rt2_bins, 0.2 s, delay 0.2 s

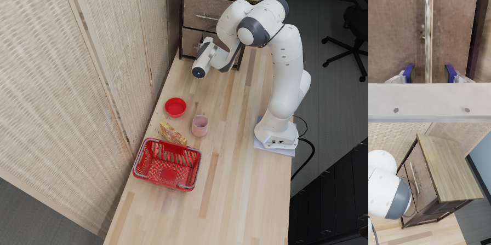R 413 -392 141, -1 -94 -34, 0 34 -94, 50. Camera 252 772 1226, 13 -51 -85, -97 -26 0

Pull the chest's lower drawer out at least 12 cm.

0 128 132 128 128 128 128 255
